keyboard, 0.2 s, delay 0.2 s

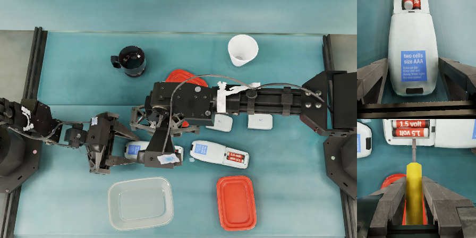R -27 751 195, 2 100 -4, -100 2 7, 15. L -116 819 161, 81 59 -8, -9 -1 -100, 52. Camera 835, 0 96 29, 100 0 0

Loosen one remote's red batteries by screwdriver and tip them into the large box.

R> r5 k1 e10 l1 x15 L> x40
